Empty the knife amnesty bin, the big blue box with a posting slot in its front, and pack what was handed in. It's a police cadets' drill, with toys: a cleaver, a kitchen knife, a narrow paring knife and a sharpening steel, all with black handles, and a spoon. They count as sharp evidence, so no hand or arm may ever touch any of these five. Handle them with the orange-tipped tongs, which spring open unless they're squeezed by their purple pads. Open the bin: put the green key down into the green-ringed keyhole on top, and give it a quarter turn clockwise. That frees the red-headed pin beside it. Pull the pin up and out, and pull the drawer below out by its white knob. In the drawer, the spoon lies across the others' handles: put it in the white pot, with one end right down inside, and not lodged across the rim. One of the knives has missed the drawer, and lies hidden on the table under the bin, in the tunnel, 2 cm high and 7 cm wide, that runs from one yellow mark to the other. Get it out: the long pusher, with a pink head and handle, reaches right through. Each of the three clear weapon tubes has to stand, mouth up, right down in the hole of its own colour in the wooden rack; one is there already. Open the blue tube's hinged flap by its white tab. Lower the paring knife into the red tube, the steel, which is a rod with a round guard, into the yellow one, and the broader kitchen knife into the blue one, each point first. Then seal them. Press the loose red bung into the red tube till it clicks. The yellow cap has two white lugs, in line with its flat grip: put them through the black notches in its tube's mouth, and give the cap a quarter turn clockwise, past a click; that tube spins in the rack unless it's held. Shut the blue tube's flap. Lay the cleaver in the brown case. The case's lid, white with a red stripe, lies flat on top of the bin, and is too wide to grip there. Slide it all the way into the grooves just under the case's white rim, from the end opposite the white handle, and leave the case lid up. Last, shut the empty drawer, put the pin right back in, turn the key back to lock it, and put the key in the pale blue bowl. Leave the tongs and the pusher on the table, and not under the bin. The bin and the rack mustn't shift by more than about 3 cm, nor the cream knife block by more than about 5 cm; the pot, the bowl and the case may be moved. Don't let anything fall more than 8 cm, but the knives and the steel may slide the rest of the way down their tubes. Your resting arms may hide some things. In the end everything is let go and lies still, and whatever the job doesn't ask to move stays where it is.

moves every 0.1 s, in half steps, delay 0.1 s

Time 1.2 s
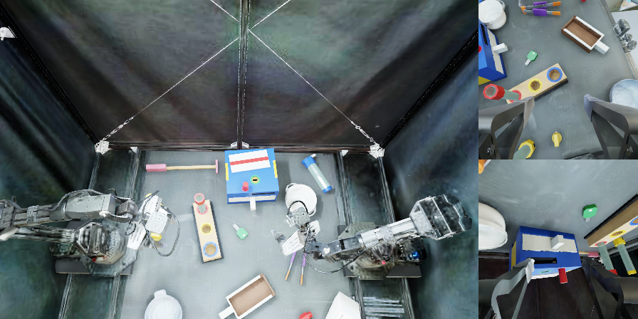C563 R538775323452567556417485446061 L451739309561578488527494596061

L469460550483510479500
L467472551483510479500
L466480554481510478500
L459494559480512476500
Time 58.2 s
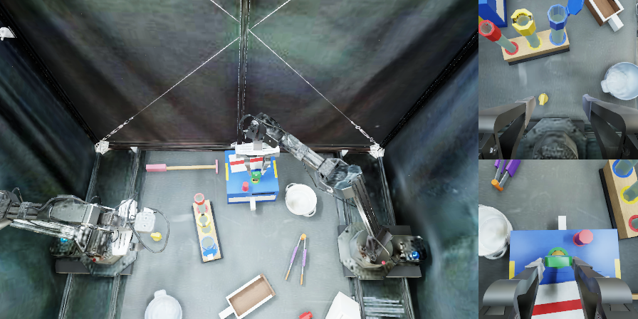C563 R519770367504592460400502495034 L434744307544590501500499600058

R498536501
R501536502
R503534501
R503526501
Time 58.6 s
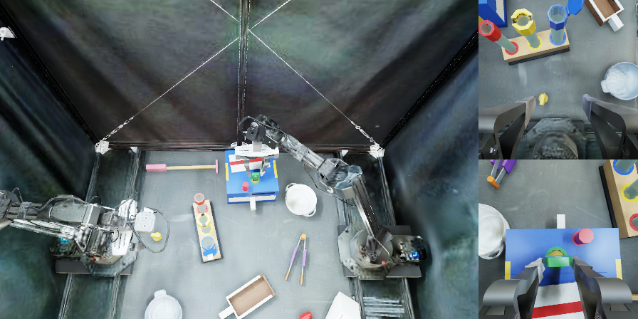C563 R518772367503592461400501495034 L434744307544590501500499600058

R503522501
R503520501
R503520501
R503520501
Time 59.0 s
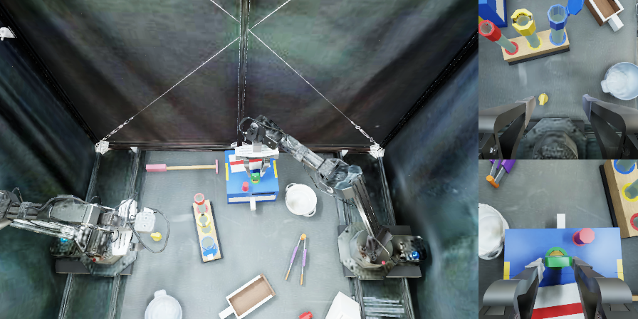C563 R518773367503592461400501495034 L434744307544590501500499600058

R503518501
R503512501
R503506501
R503504501
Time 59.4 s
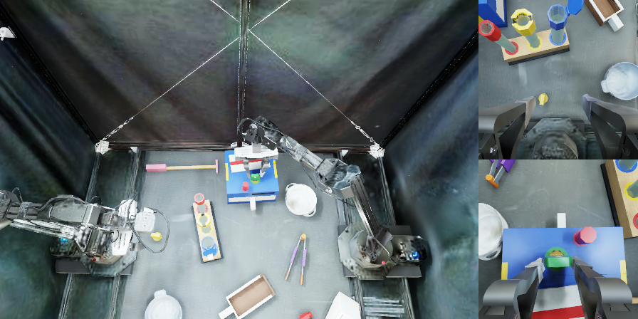C563 R518775367504592460400502495034 L434744307544590501500499600058

hold
R500504500502508499490
R500504500500518500490
R503502501499532498490
R503502501499542498490
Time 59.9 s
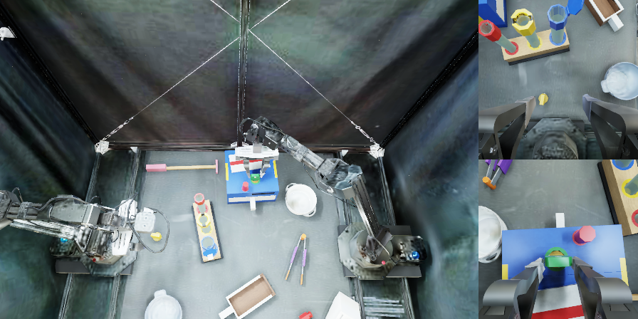C563 R518775367501592460400502501034 L434744307544590501500499600058

R503502501500546500490
R503502501500546500490
R502502499500546500490
R502502499500546500490
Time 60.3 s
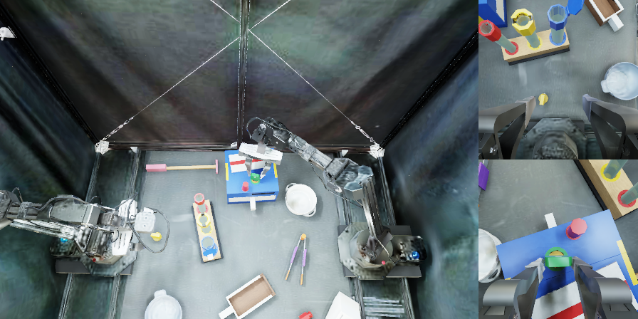C563 R518775367490591460404502529034 L434744307544590501500499600058

R503502501500546500490
R502502499500546500490
R502500499502546499490
R502502499500546500490
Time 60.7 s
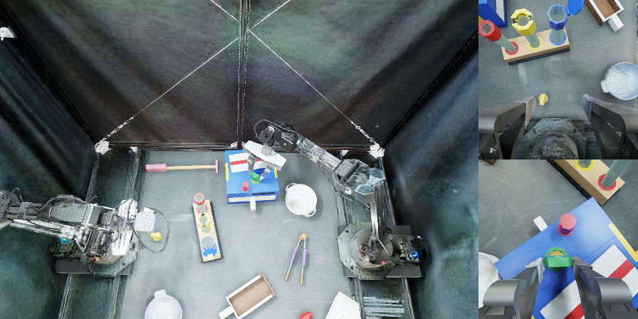C563 R518775368480591465416503555034 L434744307544590501500499600058

R502502499500546500490
R502502499500546500490
R501500497500546500490
R502502499500546500490
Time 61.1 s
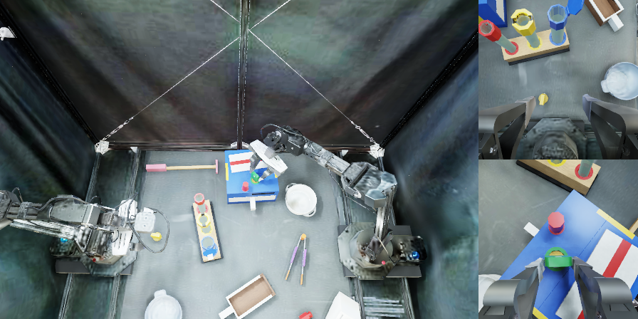C563 R518775368472591471433503574034 L434744307544590501500499600058

R501500497502546499490
R500500496503546501490
R500500496503544501490
R499500498503544501490
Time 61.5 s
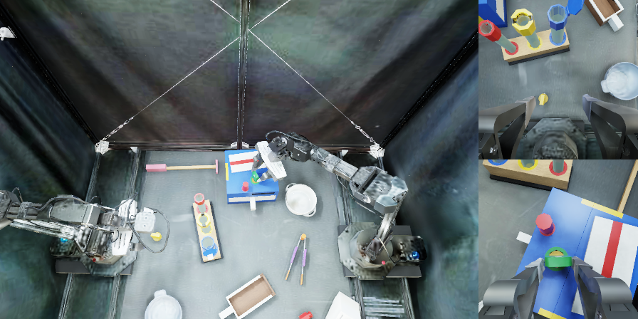C563 R519775369464591481460503592034 L434744307544590501500499600058

R498500496500544500490
R498500496500544500490
R497500495500540500490
R498500496503536501490
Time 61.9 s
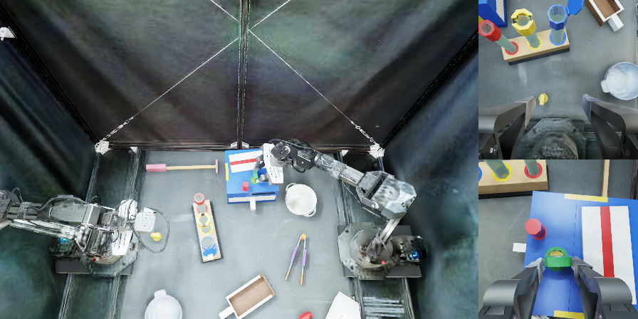C563 R519775369461591490484504599034 L434744307544590501500499600058

R497500495503528501490
R496500497503522501490
R496500497500510500490
hold
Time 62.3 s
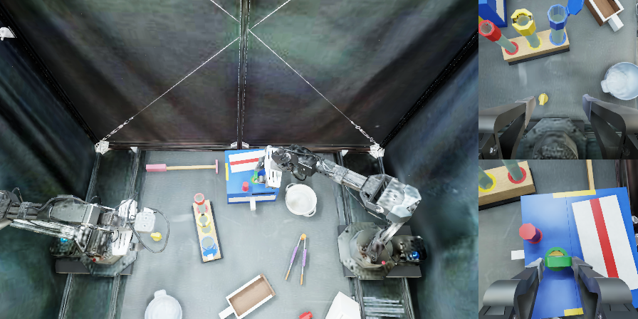C563 R520775369460592499503502600034 L434744307544590501500499600058

hold
hold
R497500499498504501516
R499500498498504501516
R499500498501502502513
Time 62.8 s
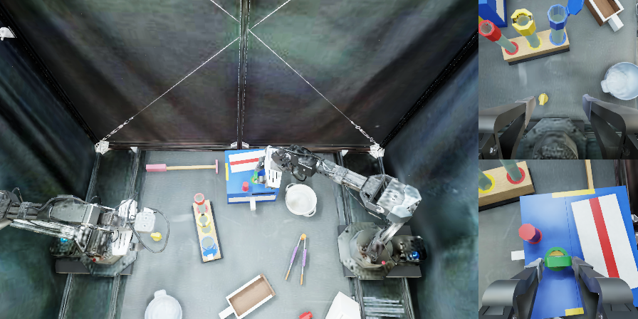C563 R520775369460592500505503600035 L434744307544590501500499600058

hold
R497498499
R497494499
R498496501
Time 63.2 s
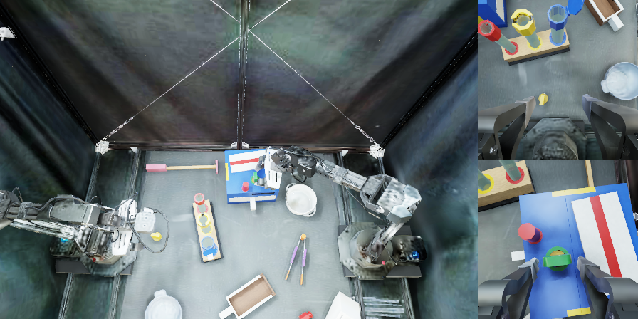C563 R520775368460592500506503600048 L434744307544590501500499600058

R500470500502498499500 L517498481503508505484
R501444502502496499500 L537496460507514510484
R496428502505490496488 L573490434514528515491
R495428503507484492488 L597482421519536517500
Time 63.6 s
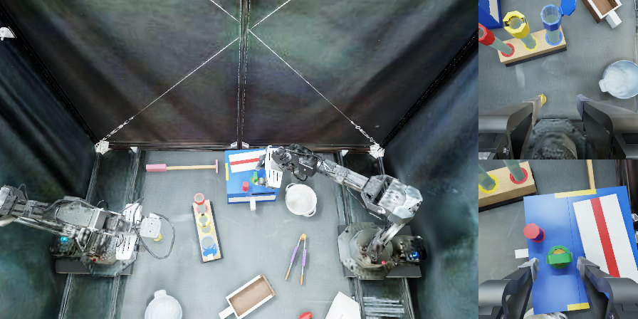C563 R520771368462592498504503600046 L438744303539592502505496600043

R488446499513474481493 L619484424524540522500
R484460494516464473500 L631484431525544524500
R478482486516456464500 L641492453528546527500
R476490487519454460500 L646494468528548527500
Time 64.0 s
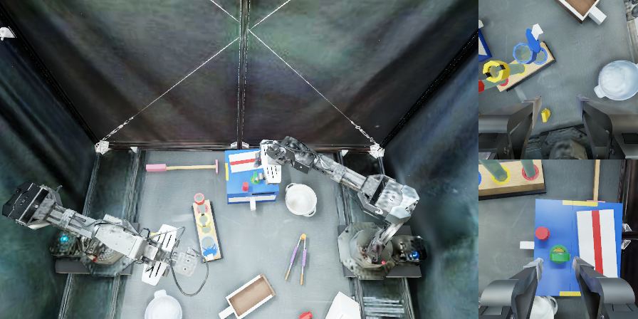C563 R519762366474596499487497599037 L459743290525597507533485593042

R475498485519454460500 L646500495528548527500
R473500486519454460500 L643506516525546526500
R475508490521454459500 L635516547525542526500
R475512490521454459500 L624522565526540523500
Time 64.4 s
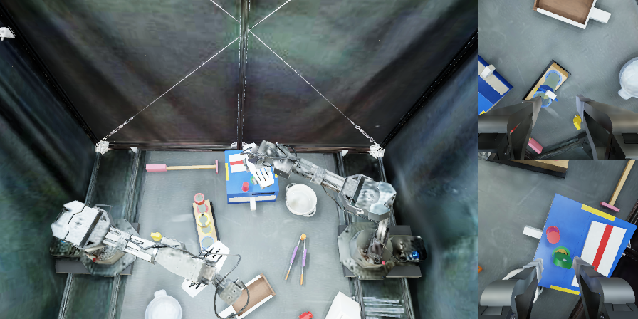C563 R515762363498600505458494590037 L486747288509598518565480573042

R480516490518460463500 L611532585526540523500
R481518493516464468500 L602538598526540521500
R487518500514470473500 L585546613525538519500
R490516502514476478500 L573552620522536518500
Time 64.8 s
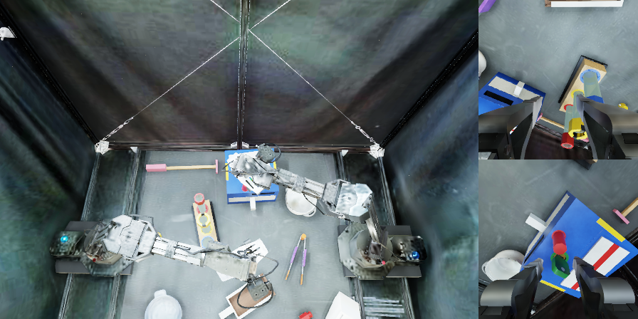C563 R512766360517597516435499576037 L506758301498595533587485548042

R494512505510484484500 L557556626521534517500
R494508505508488489500 L547560626520532515500
R496502506505494496500 L532560624519530511500
R497498508 L521564623519528511500
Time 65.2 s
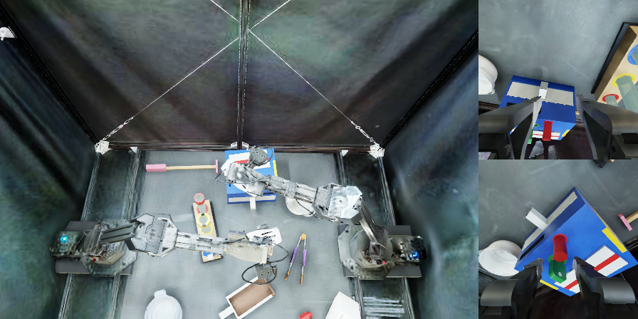C563 R511768359524595522428502569037 L517773321495589545597493524042

R499496507 L510556606516522510500
R499498507 L504546591512518507500
R497496508 L502524565509512505500
R499496507 L499510549507508501500
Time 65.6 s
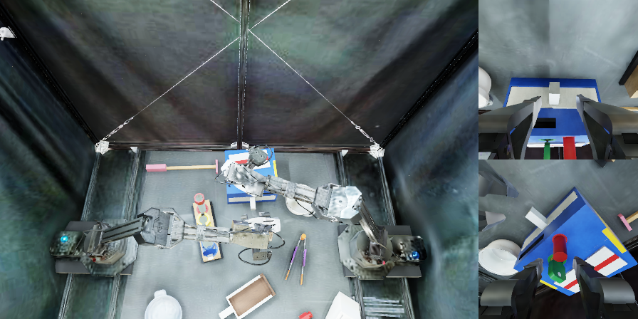C563 R511768359524594523427502568037 L519787338495585553599500510042

R498498505 L498492528504504500500
L499482516
L499474512
L499474512
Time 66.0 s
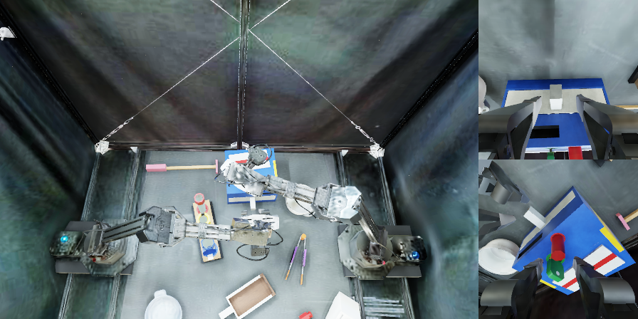C563 R510768360524594523427501568037 L519790341495584554600502507042

L499472512
L499472512
L500474509
L501474506
L501478502
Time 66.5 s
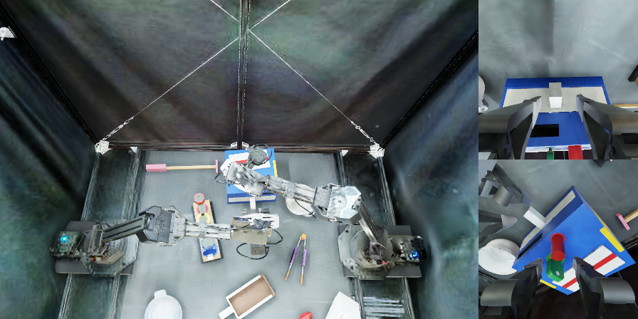C563 R510768360524594523427501568037 L519789343494584555600502507042

L502484499
L502490499
hold
hold
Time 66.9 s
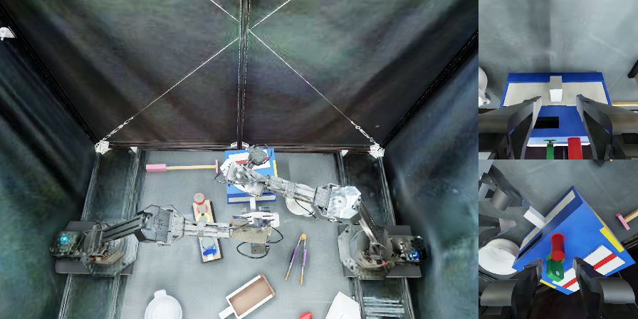C563 R510768360524594523427501568037 L519787343495584555600501507042

hold
R500518500 L500510509
R500534500 L501522515
R502536499 L497522517499500498500
R506534499 L496526520
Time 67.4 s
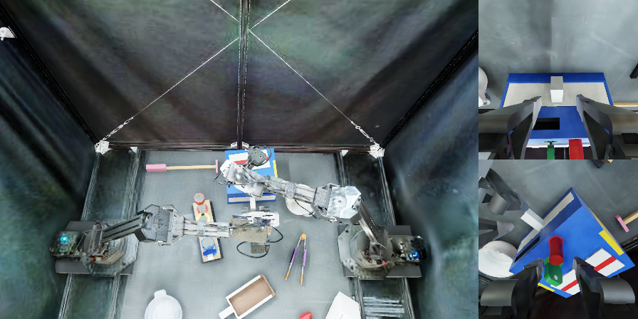C563 R509770360522594524426500568037 L519788344496584555600500507042

R506534499 L498526519
R505534497 L497524517
R505530497 L498524514
R507522497 L496526511
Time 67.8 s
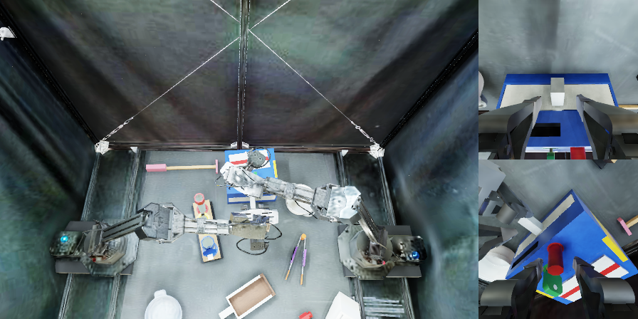C563 R509774360522594524426500568037 L519790347497584554600499506042

R505514497 L496526511
R505512497 L496528511
R505510496 L494530510
R505510497 L494534512
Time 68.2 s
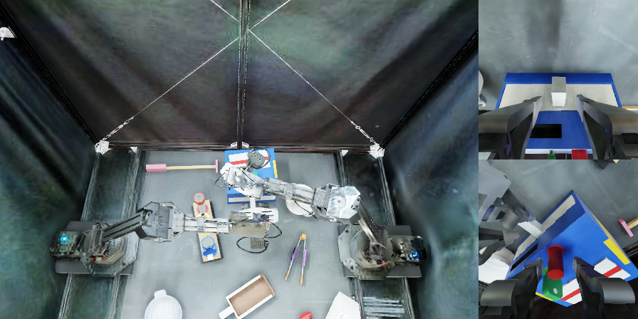C563 R509775360522594524426500568037 L520791348498584554600498506042

R505510497 L495532509
R505508496 L494530505
R504506498 L493528503
L494528501
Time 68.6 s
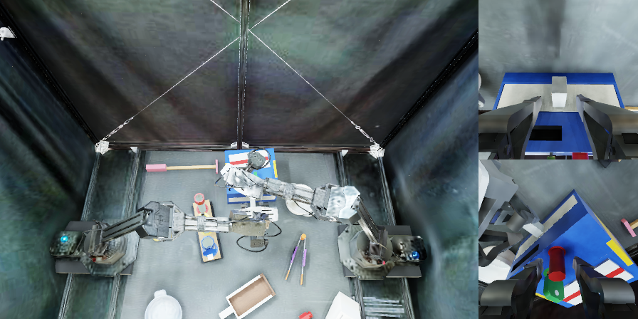C563 R510776360523594524427501568037 L520792349498584554600498506042

L494526501
L494526501
L496520502
L498512501
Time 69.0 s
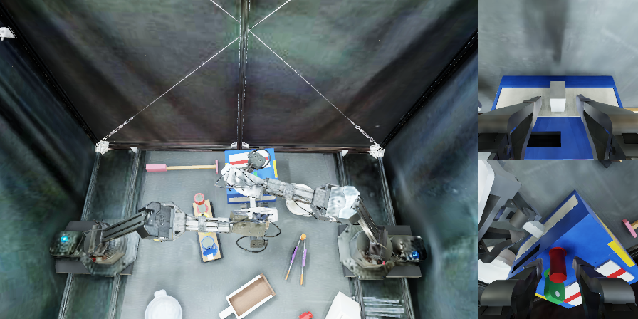C563 R510777360524594523427501568037 L519794349497584554600499507042

L498506501
hold
hold
hold
R500500500500500500464 L500500500502500499460
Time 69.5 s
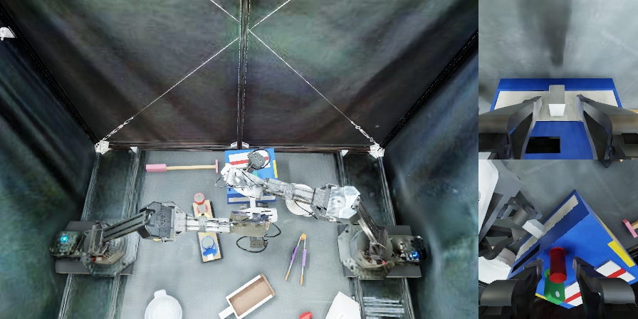C563 R510777360524594523427501568037 L519795349497584554600500507042

R499500498500500500464 L500500500502500499460
R500500500502500499478 L500500500500502500472
R500500500500500500482 L499500498500500500483
R500498500500500500482 L499500498500500500483
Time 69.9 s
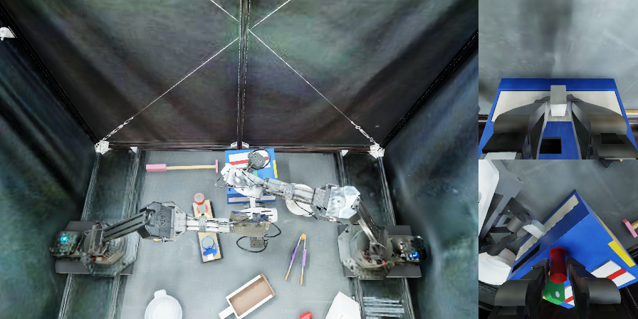C563 R510777360524594523427501568019 L519795349497584555600499507018

R500498500500500500482 L499500498500500500483
R500480500
R500462500
R500444500
R498438501
R498450501
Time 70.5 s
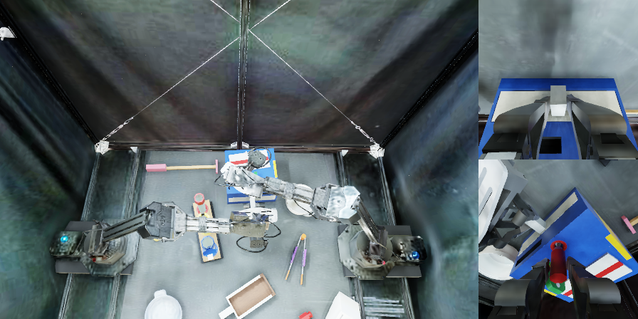C563 R510772360525594523428502569019 L519795349497583555600499506018

R498454501
R498456501
R498458501
R498462501
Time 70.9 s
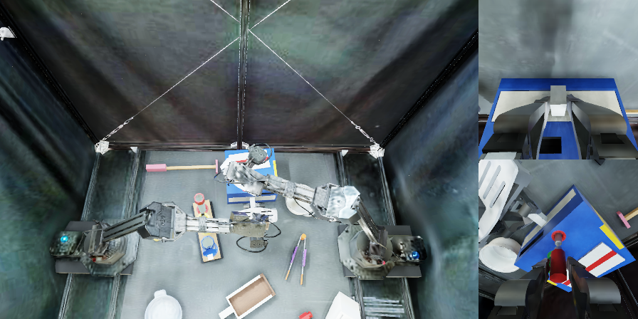C563 R510766360525594523428502569020 L519795349497583555600499506018

R498470501
R498476501
R498478501
R496478502
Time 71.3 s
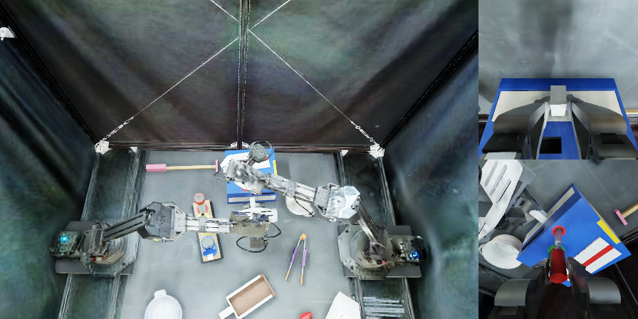C563 R511762360525594523428502569020 L519795349497583555600499506018

R496480502
R496480502
R496482502
R497486504
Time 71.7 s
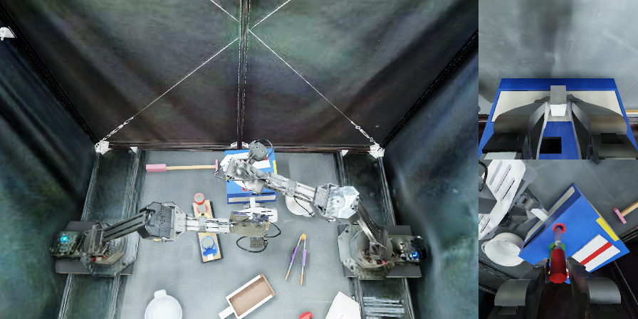C563 R511760360525594523428502569020 L519795349497583555600499506018

R495492504
R495492503
R496494502
R496492502
R496492502
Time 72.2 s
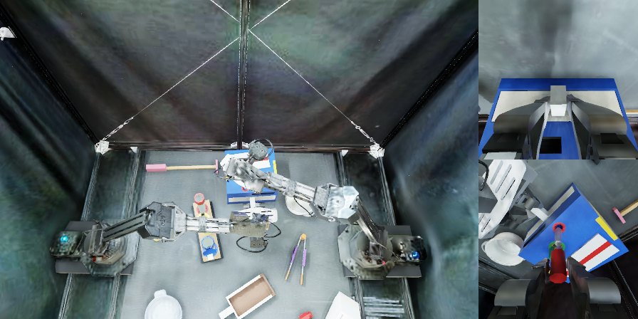C563 R511759360525594523428502569020 L519795349497583555600499506018

R497496504
R498498501
R500498500
hold
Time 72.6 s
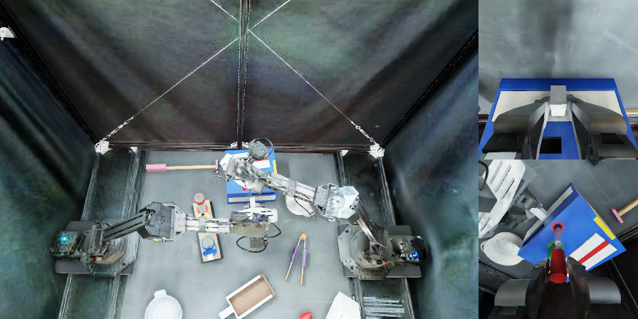C563 R510758360524594523427501569020 L519795349497583555600499506018

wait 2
L500498478
L503498454
L503498432
L504500414
L504500412
L503500419
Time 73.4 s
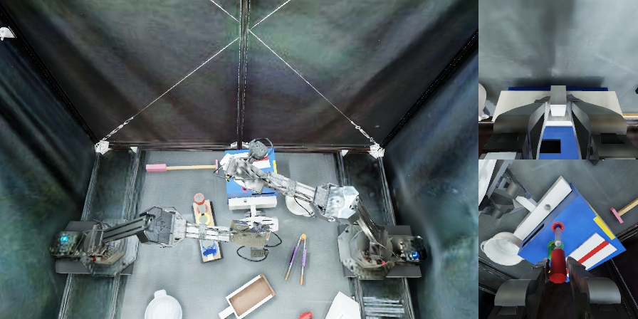C563 R510758360524594523427501569019 L520795340498583555600498506018

L502500421
L502498420
L503498417
L504498414
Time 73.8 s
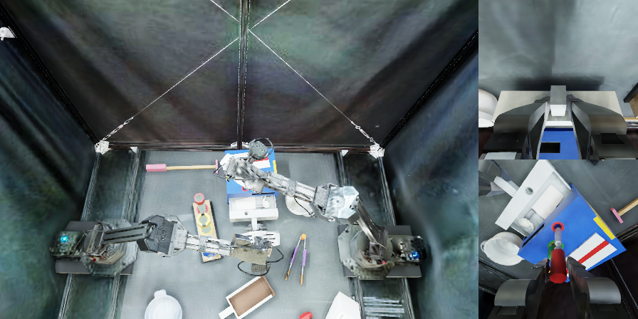C563 R510758360524594523427501568019 L521795328498583555600498506018

L504498414
L504498414
L502500421
L502500430
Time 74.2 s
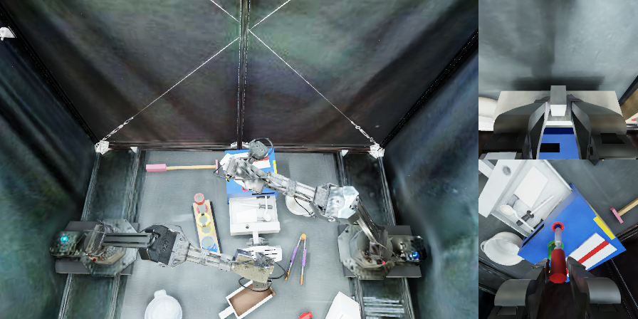C563 R510758360524594523427501568020 L522795316498583556600499506018

L501498451
L500500471
L499498483
L499498485
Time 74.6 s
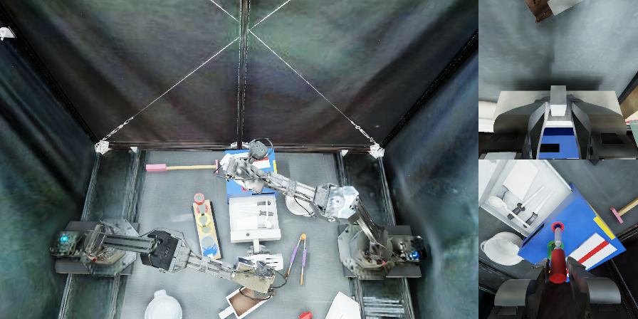C563 R510758360524594523427501568020 L522795310497583556600499506018

L499498485
L499500485
L498498486
L498498487
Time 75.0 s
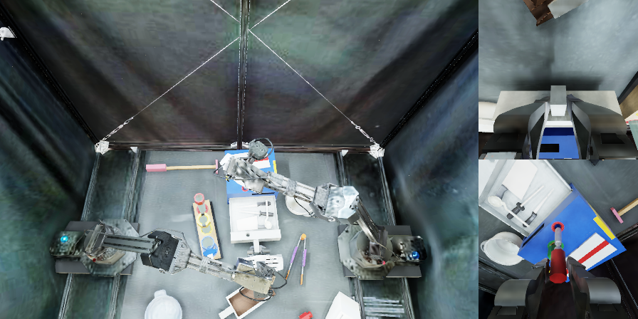C563 R510758360524594523427501568020 L522795309497583556600499507018

L498500492
L498500492
R500506500 L498500492
R502508499 L498500492
R502508499 L498500492
R502506499 L498500492
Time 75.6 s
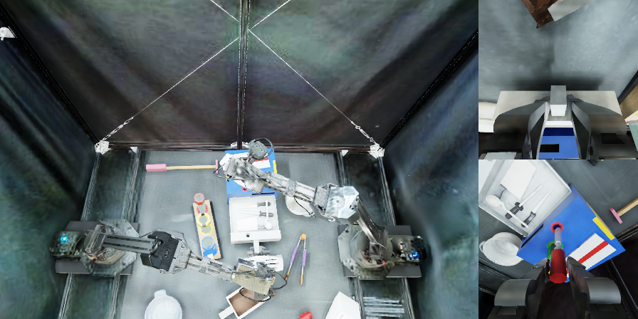C563 R510759360523594524427501568020 L522795309497583556600499507018

R504504498 L498500492
R504504498 L498500492
R504502498 L498500492
L498500492
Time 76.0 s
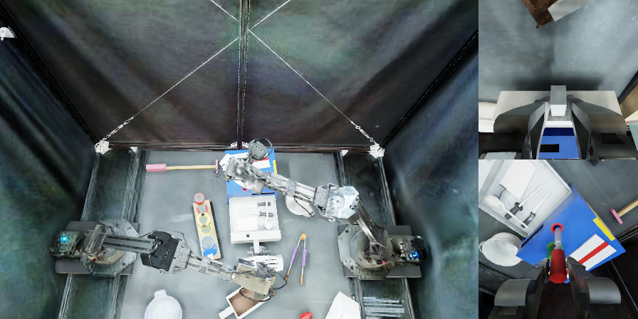C563 R510759360524594524427501568020 L522795309497583556600499507018

L498500492
L498500492
L498500492
L498500492
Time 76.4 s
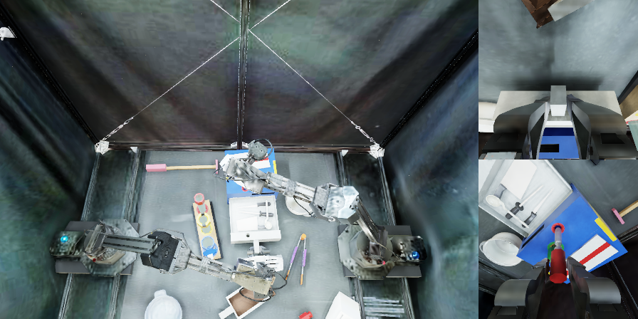C563 R510760360524594523427502568020 L522795309497583556600499507018

R500496500 L498500492
R500496500 L498500492
L498500492
L498500492
L498500492
R500504500 L498500492
R500510500 L498500492
R500510500 L498500492
R500510500 L498500492
R500512500 L498500492
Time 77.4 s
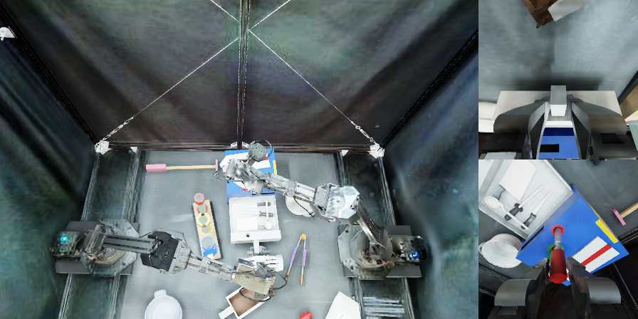C563 R510762360524594523427502568020 L522795309497583556600499507018

R500512500 L498500492
R500512500 L498500492
R500512500 L498500492
R500512500 L498500492
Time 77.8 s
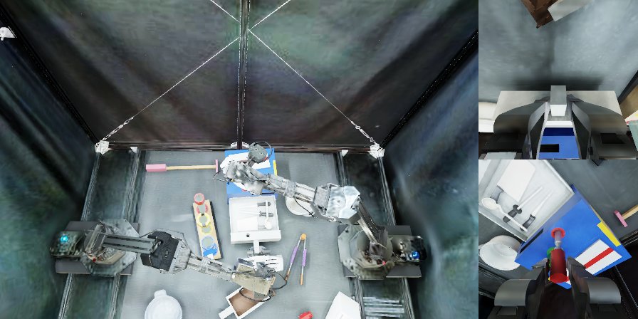C563 R510764360524594523427502568020 L522795309497583556600499507018

R500512500 L498500492
R500514500 L498500492
R500510500 L498500492
R500512500 L498500492
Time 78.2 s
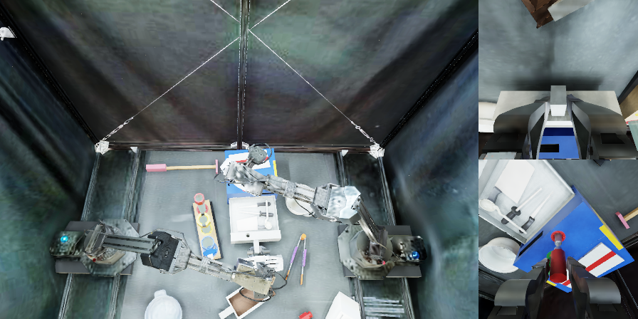C563 R510767360524594523427502568020 L522795309497583556600499507018

R500514500 L498500492
R498512501 L498500492
R500512500 L498500492
R500514500 L498500492
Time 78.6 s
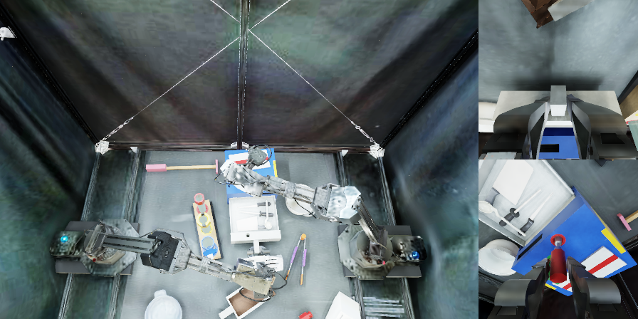C563 R510769360524594523427502568019 L522795309497583556600499507018

R499512498 L498500492
R498512501 L498500492
R498514501 L498500492
R500514500 L498500492
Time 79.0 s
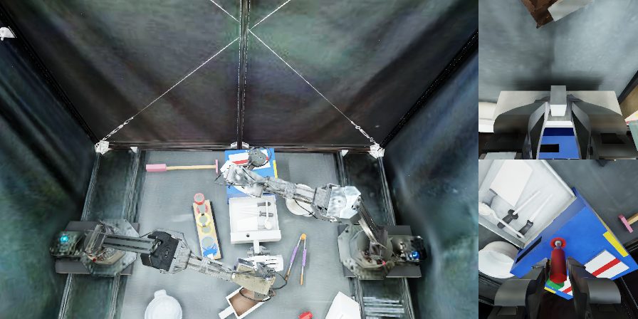C563 R510771360524594523427501568019 L522795309497583556600499507018

R500516500 L498500492
R499516498 L498500492
R500516500 L498500492
R500518500 L498500492
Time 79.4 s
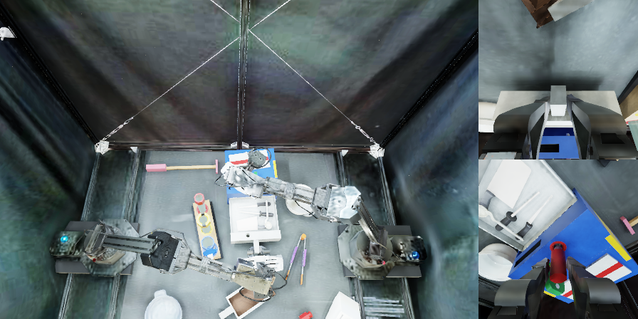C563 R510774360524594523427501568019 L522795309497583556600499507018

R500518500 L498500492
R500518500 L498500492
R500512500 L498500492
R500506500 L498500492
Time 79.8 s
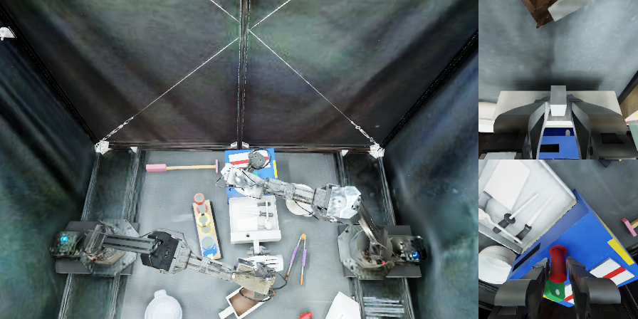C563 R510776360523594524427501568019 L522795309497583556600499507018

R500506500 L498500492
R500506500 L498500492
R500504500 L498500492
R500504500 L498500492
R500504500 L498500492
R500504500 L498500492
R500504500 L498500492
R500504500 L498500492
R500504500 L498500492
R500504500 L498500492
R500504500 L498500492
L498500492
L498500492
L498500492
R498502501499500498518 L498500492500500500525
R498502501499500498518 L498500492500500500525
R498500501499500498514 L501500493498502501519
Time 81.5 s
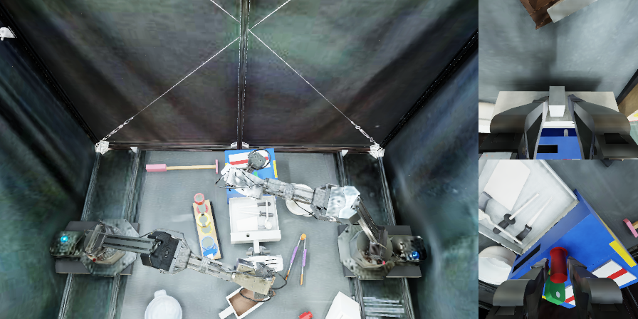C563 R511777360525594523427502568028 L521795308496583555600500508031

R497494499 L507498501
R498494501 L508496507
R498496501 L507496510
L506496508
